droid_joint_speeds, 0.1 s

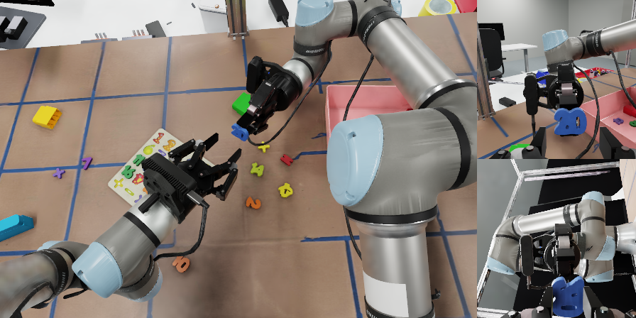R joints 95 -30 46 0 -46 -99, 500 -7 257, -75 62 21, -18 11 -98, 30. L joints -100 -108 -143 57 61 7, 458 26 267, 75 -62 -21, -64 -77 0, 53. Camera 186 -21 808, 41 4 -91, -4 -100 -6

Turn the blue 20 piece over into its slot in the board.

[0.00, 0.00, 0.01, 0.00, 0.00, 0.00, 1.00, -0.11, -0.20, 0.23, 0.03, 0.09, -0.10, 0.39]
